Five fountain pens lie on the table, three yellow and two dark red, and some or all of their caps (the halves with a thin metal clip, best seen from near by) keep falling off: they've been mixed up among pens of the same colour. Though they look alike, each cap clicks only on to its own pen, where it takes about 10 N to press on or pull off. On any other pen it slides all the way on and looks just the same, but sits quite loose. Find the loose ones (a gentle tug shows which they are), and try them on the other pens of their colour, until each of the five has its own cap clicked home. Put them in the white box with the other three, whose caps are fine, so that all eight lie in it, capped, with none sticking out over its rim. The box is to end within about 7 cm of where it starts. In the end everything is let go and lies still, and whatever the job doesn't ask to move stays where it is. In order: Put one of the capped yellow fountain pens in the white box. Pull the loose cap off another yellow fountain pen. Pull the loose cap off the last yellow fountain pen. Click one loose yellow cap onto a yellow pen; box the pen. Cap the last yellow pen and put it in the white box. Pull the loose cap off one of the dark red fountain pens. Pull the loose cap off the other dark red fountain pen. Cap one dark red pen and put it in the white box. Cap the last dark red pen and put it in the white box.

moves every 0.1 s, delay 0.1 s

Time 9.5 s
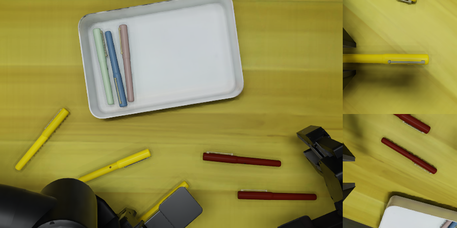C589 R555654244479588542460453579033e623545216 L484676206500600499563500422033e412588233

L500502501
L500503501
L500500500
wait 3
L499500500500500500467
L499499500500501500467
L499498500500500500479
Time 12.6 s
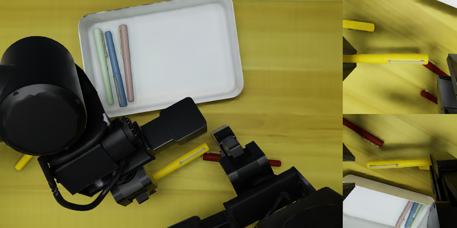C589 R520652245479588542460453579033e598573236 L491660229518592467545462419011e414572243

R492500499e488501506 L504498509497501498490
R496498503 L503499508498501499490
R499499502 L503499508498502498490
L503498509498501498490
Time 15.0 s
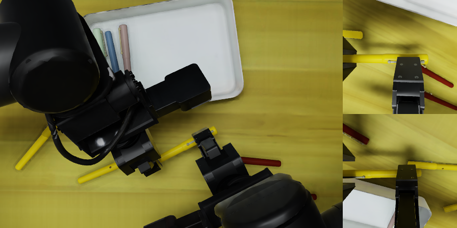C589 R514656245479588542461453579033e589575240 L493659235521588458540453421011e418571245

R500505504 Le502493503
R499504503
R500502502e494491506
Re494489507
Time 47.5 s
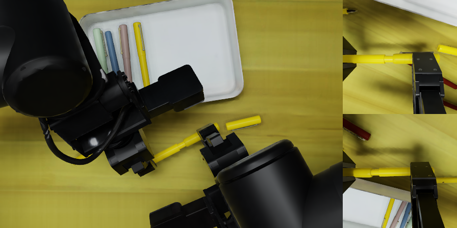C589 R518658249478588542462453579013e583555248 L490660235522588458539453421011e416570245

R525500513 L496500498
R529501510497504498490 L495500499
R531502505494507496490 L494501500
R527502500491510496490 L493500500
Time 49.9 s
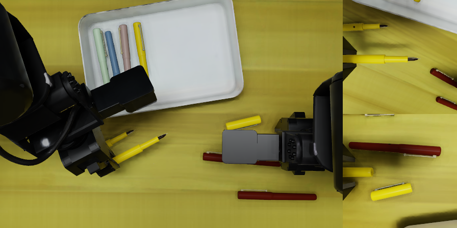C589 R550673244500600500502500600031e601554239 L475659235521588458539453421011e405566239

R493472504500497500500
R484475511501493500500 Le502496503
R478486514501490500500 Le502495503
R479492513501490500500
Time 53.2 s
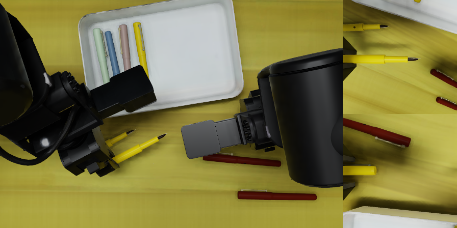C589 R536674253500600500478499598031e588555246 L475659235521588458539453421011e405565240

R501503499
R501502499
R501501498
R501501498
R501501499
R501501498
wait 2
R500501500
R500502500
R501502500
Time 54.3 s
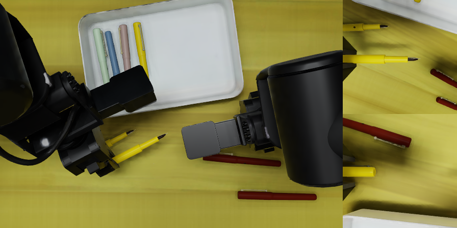C589 R537675252500600500478500598031e588556246 L475659235521588458539453421011e405565240

R501502501
R500502501
R500502501
R499502501
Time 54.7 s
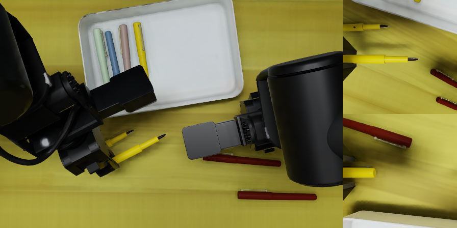C589 R537676252500600500478500598031e588556246 L475659235521588458539453421011e405565240

R499503501
R499503501
R500502501
R500502502
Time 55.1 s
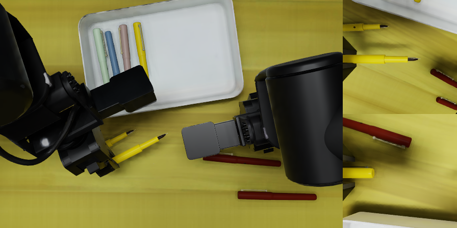C589 R537677252500600500478500598032e587557246 L475659235521588458539453421011e405565240

R500500500
hold
R500499500
hold
R501499501500501500468
R501498503499501500468
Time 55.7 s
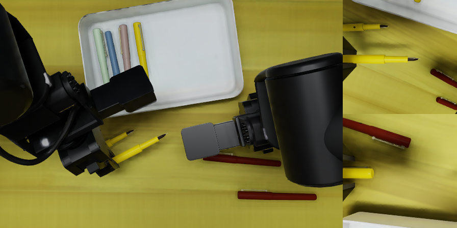C589 R537676252500600500478500598021e587557246 L475659235521588458539453421011e405565240

R501499504500501500479
R501499503501501500484
R501499502500500500484
R500499501500500500484
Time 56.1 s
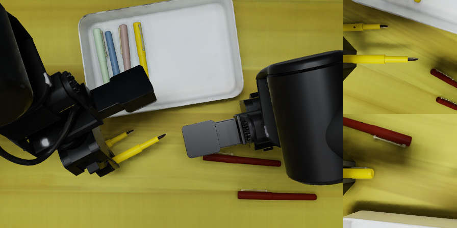C589 R537676252500600499479501598017e588557246 L475659235521588458539453421011e405565240

hold
hold
hold
hold
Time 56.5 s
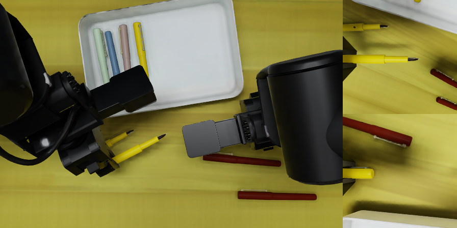C589 R537676252500600500479500598017e588555246 L475659235521588458539453421011e405565240

R500485500
R500470500501499500490
R498476503
R495483503507496502490 L515500500
R495483502513493504490 L530500501
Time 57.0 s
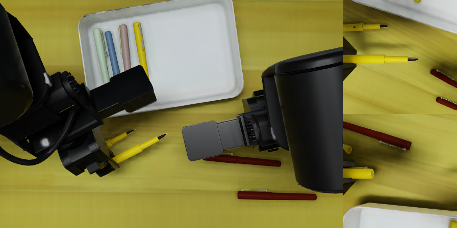C589 R537668253499600505477495597017e590551245 L477659235521588458539453421011e407566240

R495487499509495503490 L524500501
R496492499508495503490 L521501501
R495494502510494504490 L523501501
R497496498508494503490 L523500500
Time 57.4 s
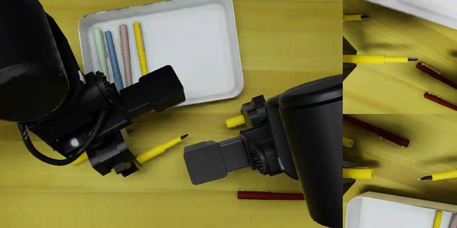C589 R534663254493598520469479593017e593550244 L487659235521588458539453421011e413567244

R496495499510494504490e509507495 L511500501
R494494500514492505490e510509494 L503500501
R492495496512492506490
R492496494510493505490
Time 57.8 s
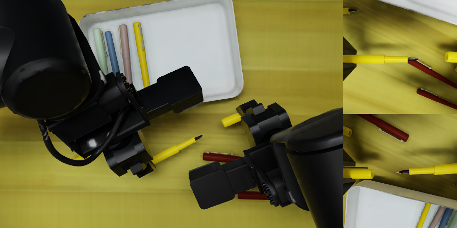C589 R531660255484592537462460583017e595552243 L490659235521588458539453421011e417568245

R494499494505496503490
R494501493
R494500496501499501490
R493500496
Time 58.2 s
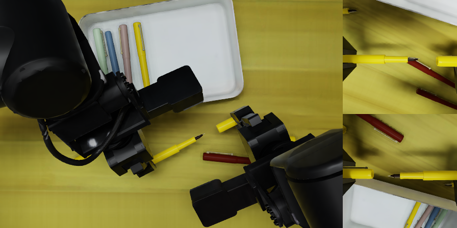C589 R529659254480589541461454580017e596554242 L490659235521588458539453421011e417568245

R493501495501499501490
R492500496
R495500496
R497500497
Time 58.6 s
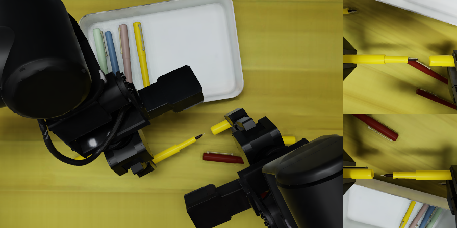C589 R527659253479588542460453579017e595556243 L490659235521588458539453421011e417568245

R499500498
R499500498
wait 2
R496501500500499500490
R494501501500498500490
R493501500
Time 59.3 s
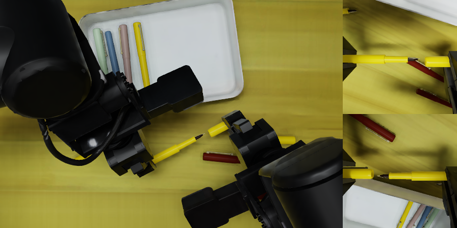C589 R526660252479589541460453579017e594556243 L490659235521588458539453421011e417568245

R493500499
R493500497
R495500498
R495501498
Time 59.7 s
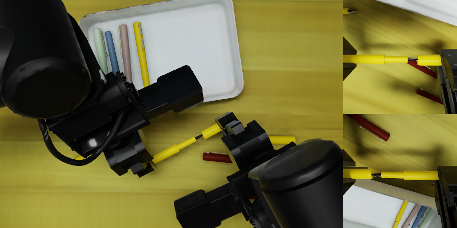C589 R523660252478589541459453578017e592557244 L490659235521588458539453421011e417568245

R494501498
R494500498
R497500500
hold
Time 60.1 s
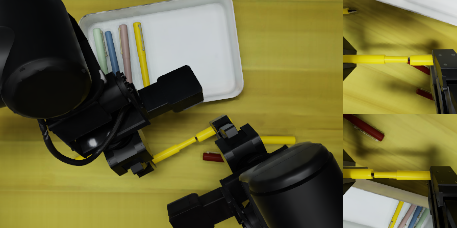C589 R521660251478589541459453578017e590559244 L490659235521588458539453421011e417568245

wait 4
R499501500
R498501500
R497500500
R497500499
R497501500
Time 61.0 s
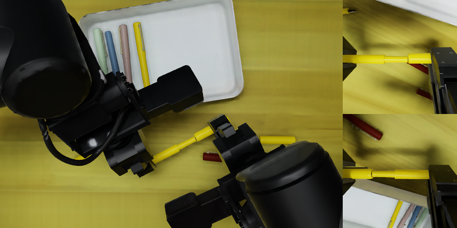C589 R520660251478588541459453578017e589560245 L490659235521588458539453421011e417568245

R497502500
R499501499
R500501496
R500498496
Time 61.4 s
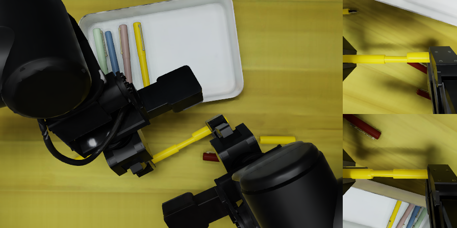C589 R520660251478588542459453578017e589561245 L490659235521588458539453421011e417568245

R499496496
R497497499
R496499502e493495504
R498502502e493496503
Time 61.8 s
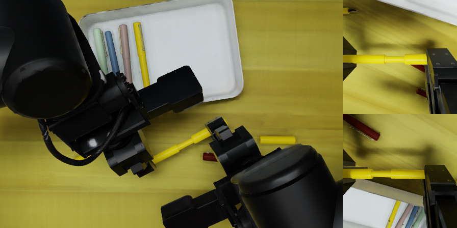C589 R519660250478589541459454579017e588561245 L490659235521588458539453421011e417568245

R500503503
R500501500
R499499498
R499499498
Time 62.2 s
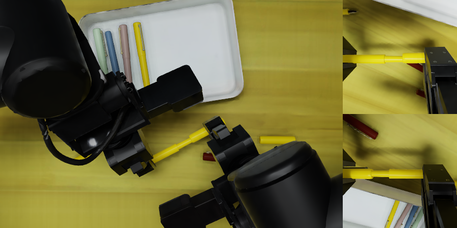C589 R519660250479588541459453578017e587560246 L490660235521588458539453421011e417568245

R499499498
hold
hold
R497500498
R494500497
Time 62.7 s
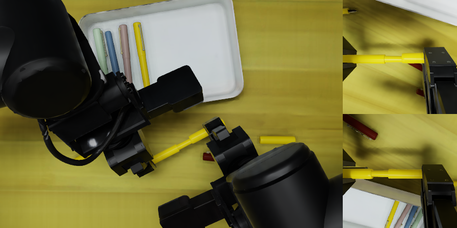C589 R518660250479588541459453578017e586561246 L490659235521588458539453421011e417568245

R494500497
R494500497
R494500497
R493500497
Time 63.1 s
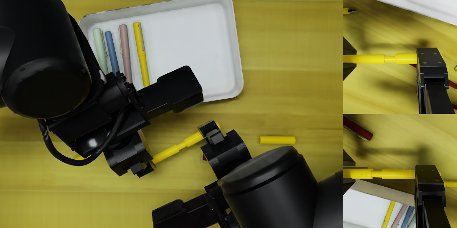C589 R516660248479588541459453578017e584562246 L490659235521588458539453421011e417568245

R493500497e489500503
R493500497e488499504
R494500498
R497500499
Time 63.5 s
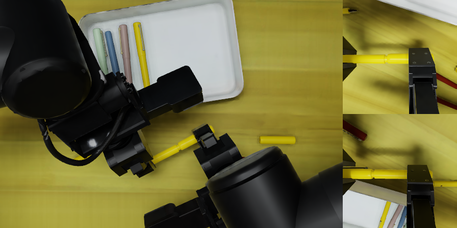C589 R514660247479589541459454578017e582563247 L490660235521588458539453421011e417568245

R497500499
R497500499
R498500499
R498500499
R498499499
R498499499
R498500499
R496500498 L503500502
R494500497 L505500503
R494499497 L505500502
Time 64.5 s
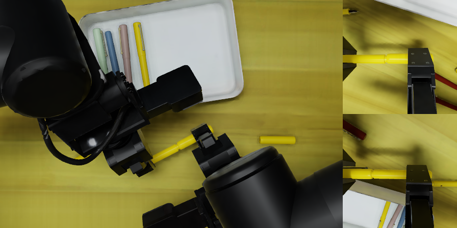C589 R514660248480589542459453578017e581564247 L490660235521588458539453421011e417568245

R492499495 L506499502
R492499495 L507499503
R491499495e489498503 L508499504
R490499494e488496504 L509499505
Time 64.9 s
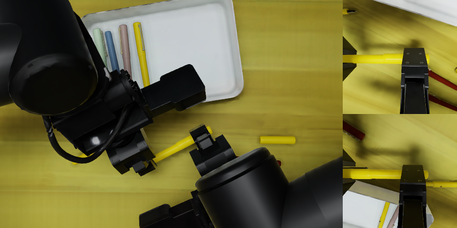C589 R513661247481589542459454579017e579565247 L491660235519588457539453421011e419568246

R490498495 L509499505
R490498494 L508498504
R490498494499499503490 L508498504
R490498494499499503490 L508498504
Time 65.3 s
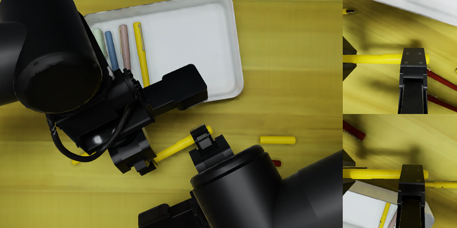C589 R513661247482589543458454578017e578564248 L491660235519588457539453421011e419569246

R490498494499499503490 L508498504
R490498494499499503490 L508498504
R490498494499499503490 L508498504
R490498494499499503490 L508498504
R492498495499499503490 L505498503
R495498497499499503490 L503498502
R495498497 L503498502
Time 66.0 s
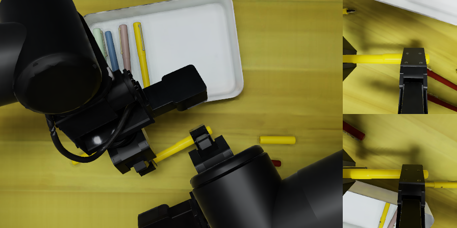C589 R513661247481588542459453578017e578563248 L490660235519588457539453421011e419569246

R499498499 L502498501
R501498500 L500498500
hold
R502499501 L499499501
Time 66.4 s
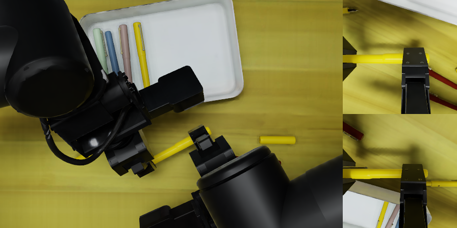C589 R513660247479588542459453578017e579562248 L490660235521588457539453421011e417568245

R503500502 L498500500
R503500502
R503500501
R503500501
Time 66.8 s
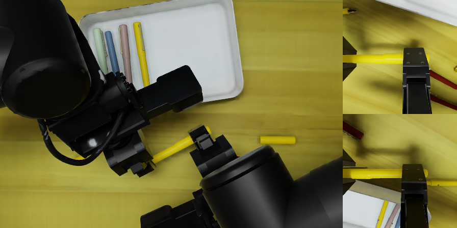C589 R512660247478588542459453578017e579562248 L490660235522588458539453421011e417568245

R503500501
R503500501
R502501501
R502501501
R502501501
hold
R501500500500500499516
R501500500500500499516 L500500500
R501499500500500499513
R498498499 L502500501
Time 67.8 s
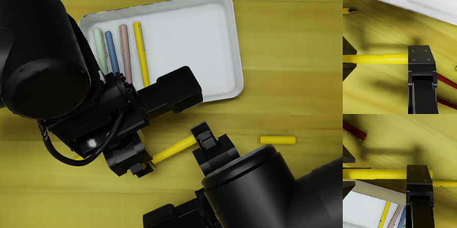C589 R514660247479588542459453578031e580561248 L490660235521588458539453421011e417568245

R507487497
R515477495
R524483497496505499500 L502500506502495501490
R530493498492510497500 L503500510504491502490
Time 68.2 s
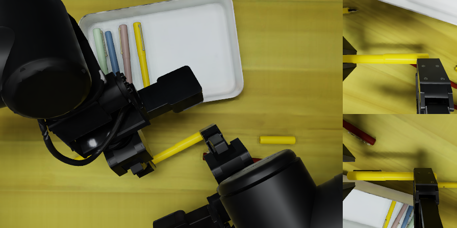C589 R521655245482590539460457581031e585557247 L491659235522589459541454421011e416568245

R529503500490512496500 L503499514504487503490
R525509500489512497500 L503499515504484503490
R524513501489512497500 L503500517505483504490
R525514501490512497500 L503500516505483504490
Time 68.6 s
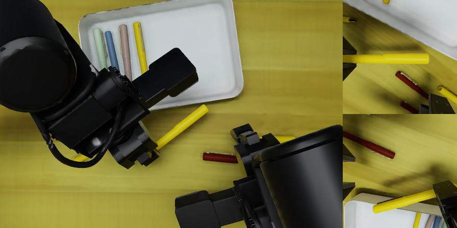C589 R532659244493596526474473593031e594554243 L492659242525592471559462429011e414568244

R525514501490513497500 L504500514504484505490
R525514501489513497500 L502501513503484505490
R524514501489512499500 L503500514503484505490e495508494
R524514502489512499500 L502500514503483505490e495509494
